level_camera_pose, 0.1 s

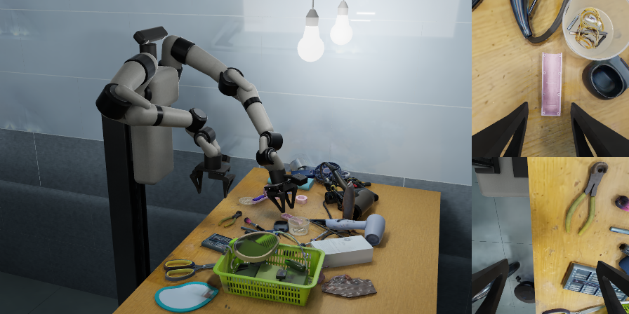R -76 707 1597, -2 100 0, 94 2 -34, 89. L 173 782 1639, 27 93 -26, -70 0 -71, 44. Camera 823, 0 34 94, 100 0 0
R481677649498600500594502466089 L543695660527593474430500429044

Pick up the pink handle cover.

L543698660527593475430501429043
